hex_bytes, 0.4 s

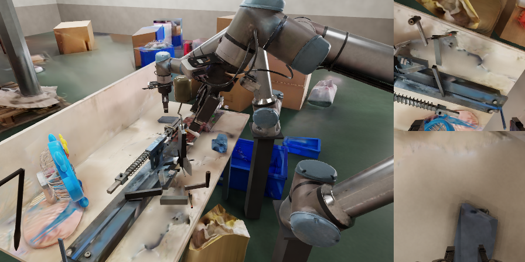R -172 632 1296, 0 100 6, -10 -6 99, 26. L -9 303 558, -47 88 2, -3 1 -100, 87. Camera 717, 0 51 86, 100 -1 0

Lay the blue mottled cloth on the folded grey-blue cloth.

7F87F17F28027F5806B4580080080080080080000C
